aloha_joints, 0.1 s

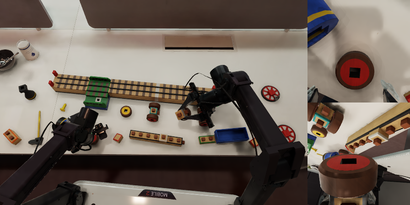R joints 16 109 97 -75 -48 72, 320 -78 172, -19 72 -66, -85 -46 -25, 31. L joints -13 69 43 -51 -12 -43, 227 285 56, 21 14 -97, 53 -85 -1, 70. Camera 15 5 878, 43 4 -90, 8 -100 0
[-0.221, 1.198, 0.747, -0.885, -0.205, -0.758, 0.80, 0.284, 1.894, 1.686, -1.307, -0.842, 1.256, 0.35]

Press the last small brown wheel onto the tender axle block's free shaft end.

[-0.208, 1.224, 0.708, -0.801, -0.203, -0.749, 0.81, 0.284, 1.894, 1.686, -1.308, -0.842, 1.256, 0.00]
